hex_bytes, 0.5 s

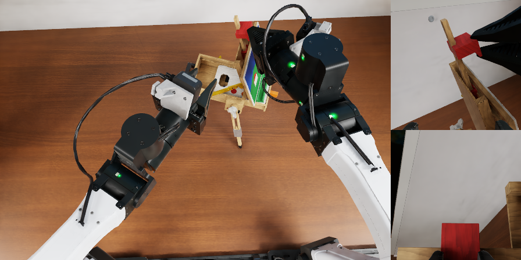R 117 531 411, -45 24 86, 31 94 -10, 20. L 15 538 315, 55 -1 84, 84 -2 -55, 41. Camera 896, 0 93 37, 100 0 0

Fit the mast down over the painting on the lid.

7FD8C1809800800800FFF8008008008008008008F3
